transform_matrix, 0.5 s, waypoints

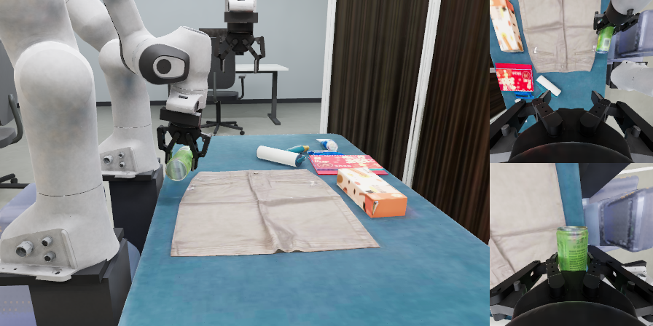R 166 41 92, -15 7 -99, -98 12 16, 54. L 325 247 308, -2 -2 -100, -100 1 2, 85. Camera 285 -919 408, 5 95 -31, 100 -5 0
right matrix: -0.131 -0.980 -0.152 0.166 -0.990 0.121 0.074 0.041 -0.054 0.160 -0.986 0.092; gripper: 0.054
left matrix: -0.008 -1.000 -0.019 0.325 -1.000 0.008 -0.024 0.247 0.025 0.018 -1.000 0.308; gripper: 0.085

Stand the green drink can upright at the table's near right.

right matrix: -0.250 -0.886 -0.390 0.262 -0.846 0.396 -0.357 -0.102 0.470 0.241 -0.849 0.162; gripper: 0.014
left matrix: -0.048 -0.999 -0.020 0.339 -0.998 0.049 -0.030 0.255 0.031 0.019 -0.999 0.296
